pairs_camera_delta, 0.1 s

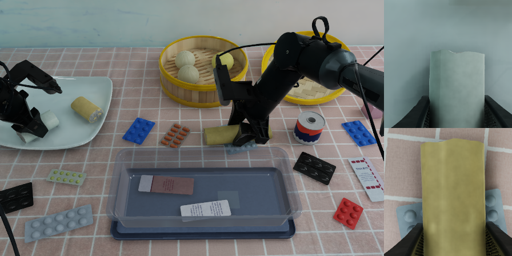R 94 9 683, -36 59 72, -12 -80 59, 41. L -331 -5 682, 22 46 86, 76 47 -45, 35. Camera 526, 0 -69 -73

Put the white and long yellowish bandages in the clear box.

R: position x=+0 y=-4 z=+2 rotation rx=+1.0 ry=+0.6 rz=+0.8 grip=-41 | L: position x=+3 y=+2 z=+2 rotation rx=-0.1 ry=+0.0 rz=+0.0 grip=-35
